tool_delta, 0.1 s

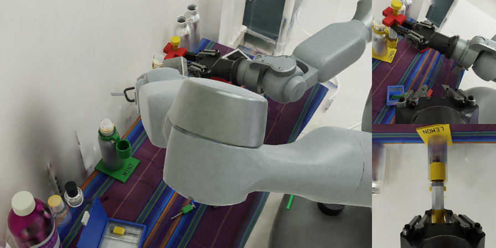R -26 878 918, -85 21 48, -49 0 -87, 25. L 63 844 719, 34 76 55, 93 -36 -8, 29. Camera 1068, 0 78 62, 100 0 0

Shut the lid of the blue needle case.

R506501501500500500475 L500500500500500500501
